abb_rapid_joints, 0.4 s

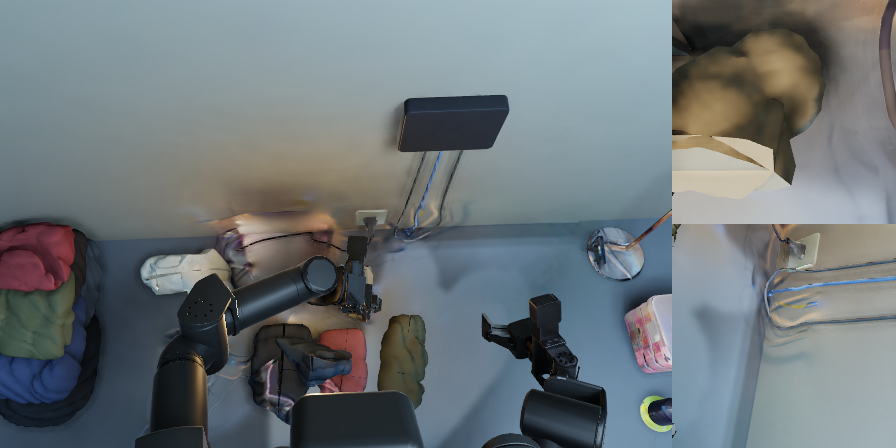R joints 23 -13 -28 -152 0 71 42, 350 -333 223, 77 21 -60, 26 -96 1, 107. L joints -61 12 -91 -67 135 32 61, 410 -36 13, 4 -9 -99, -10 -99 9, 74. Camera 42 19 1328, 41 0 -91, 0 -100 0
T_ROB_R: MoveAbsJ [23.3,-12.9,-28.0,-152.2,0.2,71.2,41.9], vmax, fine, tool0;
T_ROB_R: g_MoveTo 106.6;
T_ROB_L: MoveAbsJ [-61.4,12.4,-91.2,-67.2,135.0,32.3,60.5], vmax, fine, tool0;
T_ROB_L: g_MoveTo 74.5;

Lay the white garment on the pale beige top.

T_ROB_L: MoveAbsJ [-62.2,13.8,-90.0,-70.7,137.1,32.0,63.8], vmax, fine, tool0;
T_ROB_L: g_MoveTo 32.4;
